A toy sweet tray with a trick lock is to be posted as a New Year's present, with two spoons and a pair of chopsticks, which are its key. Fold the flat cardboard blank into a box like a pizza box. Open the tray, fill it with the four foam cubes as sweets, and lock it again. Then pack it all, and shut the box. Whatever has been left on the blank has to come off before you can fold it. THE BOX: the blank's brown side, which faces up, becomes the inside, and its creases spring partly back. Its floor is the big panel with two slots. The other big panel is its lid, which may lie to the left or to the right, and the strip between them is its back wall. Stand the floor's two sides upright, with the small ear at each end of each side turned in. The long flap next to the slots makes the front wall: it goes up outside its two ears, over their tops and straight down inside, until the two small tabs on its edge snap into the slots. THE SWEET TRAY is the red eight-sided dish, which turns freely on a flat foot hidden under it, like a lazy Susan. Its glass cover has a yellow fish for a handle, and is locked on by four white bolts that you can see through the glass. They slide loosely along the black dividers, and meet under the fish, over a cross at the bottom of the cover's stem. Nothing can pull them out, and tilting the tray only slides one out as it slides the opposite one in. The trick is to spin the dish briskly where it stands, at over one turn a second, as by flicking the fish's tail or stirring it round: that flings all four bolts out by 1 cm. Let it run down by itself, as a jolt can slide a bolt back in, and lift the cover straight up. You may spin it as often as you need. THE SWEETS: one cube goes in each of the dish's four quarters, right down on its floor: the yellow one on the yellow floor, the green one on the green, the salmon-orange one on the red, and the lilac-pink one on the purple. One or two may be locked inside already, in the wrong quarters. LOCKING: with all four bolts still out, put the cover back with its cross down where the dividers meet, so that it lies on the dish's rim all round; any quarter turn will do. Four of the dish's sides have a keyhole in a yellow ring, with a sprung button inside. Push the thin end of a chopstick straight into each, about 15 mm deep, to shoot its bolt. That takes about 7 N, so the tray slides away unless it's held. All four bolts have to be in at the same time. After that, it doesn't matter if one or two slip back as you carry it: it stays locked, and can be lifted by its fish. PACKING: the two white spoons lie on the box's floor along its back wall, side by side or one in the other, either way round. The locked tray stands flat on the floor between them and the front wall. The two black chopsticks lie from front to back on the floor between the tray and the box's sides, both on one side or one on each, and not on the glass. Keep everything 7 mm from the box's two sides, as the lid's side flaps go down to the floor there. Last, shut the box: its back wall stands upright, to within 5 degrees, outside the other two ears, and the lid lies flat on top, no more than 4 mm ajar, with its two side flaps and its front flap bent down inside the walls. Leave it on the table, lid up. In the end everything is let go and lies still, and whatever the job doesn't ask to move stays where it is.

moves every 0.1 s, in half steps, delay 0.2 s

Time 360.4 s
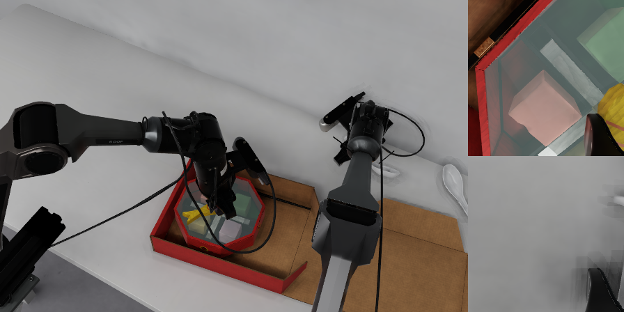C553 R570744440515590540580465549032 L492729395509600503543499409024

L504498502
hold
hold
hold
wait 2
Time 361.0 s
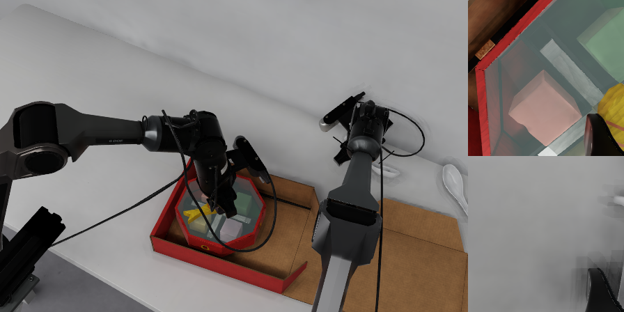C553 R570744440515590540580465549032 L492728396510599503543499410024

R500500500500500500475 L500512498500498500490
R500500500500500500475 L502522498
R500498502502500500488 L502530498
L502540500
L502536498
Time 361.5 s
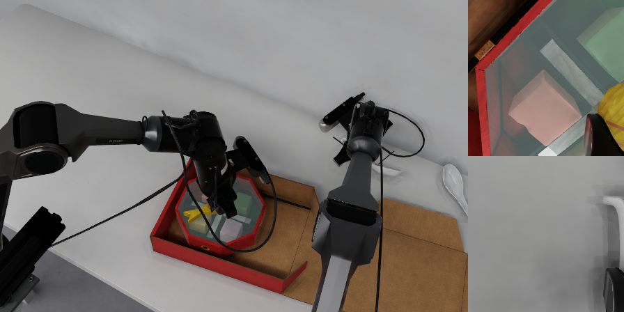C553 R570745440515591540580465549010 L492728396510599503543499409024

L500528498
R500484500 L500518498
R500472500 L500514498
R500464500 L500514498
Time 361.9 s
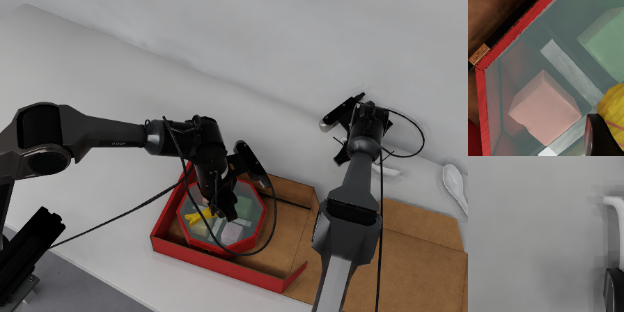C553 R570745440515590540580465549009 L492731396510599503542499409024

R500460500 L500514500
R500462498 L498512500
R498466498 L498510500
R498468498 L498506498
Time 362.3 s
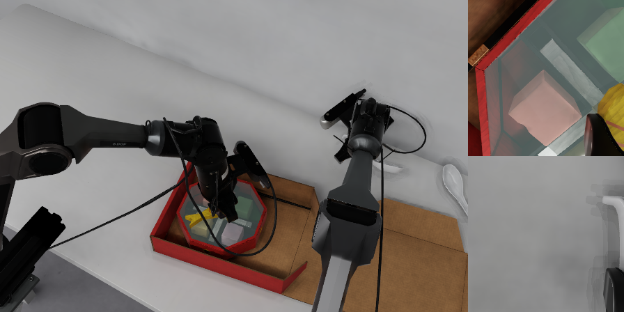C553 R570742441515590540580465548009 L493732396511599503543498410024

R498468498 L498506500
R498470498 L496506500
R498476500 L496506500
R498480500 L496506500
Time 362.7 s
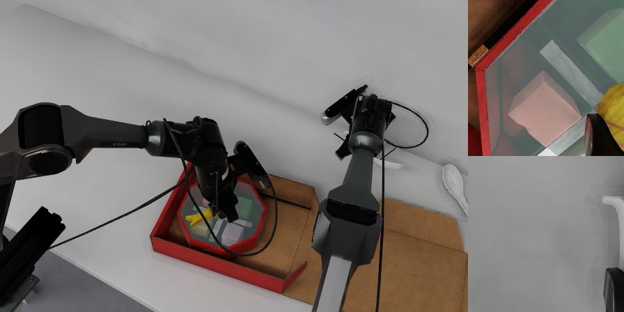C553 R570738440515590540580465548009 L493732396511599503543498410024

R498486500 L496504500
R498490498 L496504500
R498492498 L496506500
R498492498 L496504498
